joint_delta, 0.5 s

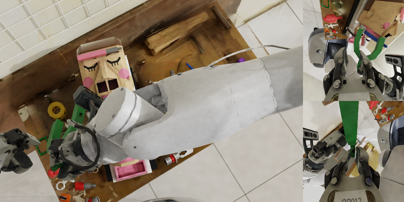R joints -5 -72 -16 -106 121 30 -23, 299 153 345, 2 64 -77, -54 -64 -55, 13. L joints 65 -24 -46 -115 -42 51 -38, 347 204 317, 12 -48 -87, 51 -72 47, 35. Camera 175 1 1114, 25 -6 -97, -25 -97 0

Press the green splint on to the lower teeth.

R429682464344432347512487 L567516592449593351630501
